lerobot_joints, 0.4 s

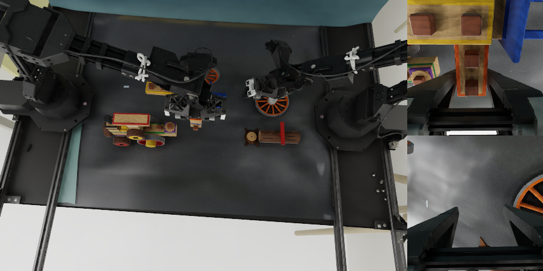R joints -9 -12 57 2 12 63, 48 -151 68, 8 53 -85, 28 -82 -49, 53. L joints -10 21 -8 4 78 -100, -63 17 139, 6 0 -100, 0 -100 -1, 31. Camera -307 -14 811, 27 1 -96, 7 -100 1
{"right_j1.pos": -9.5, "right_j2.pos": -11.8, "right_j3.pos": 57.2, "right_j4.pos": 2.5, "right_j5.pos": 12.2, "right_j6.pos": 63.1, "right_grip.pos": 82, "left_j1.pos": -9.8, "left_j2.pos": 20.8, "left_j3.pos": -7.9, "left_j4.pos": 3.6, "left_j5.pos": 77.9, "left_j6.pos": -100.0, "left_grip.pos": 48}

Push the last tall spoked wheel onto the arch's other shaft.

{"right_j1.pos": -14.0, "right_j2.pos": -15.1, "right_j3.pos": 46.9, "right_j4.pos": 0.5, "right_j5.pos": 49.8, "right_j6.pos": 89.0, "right_grip.pos": 81, "left_j1.pos": -9.8, "left_j2.pos": 20.8, "left_j3.pos": -7.9, "left_j4.pos": 3.6, "left_j5.pos": 77.9, "left_j6.pos": -100.0, "left_grip.pos": 0}
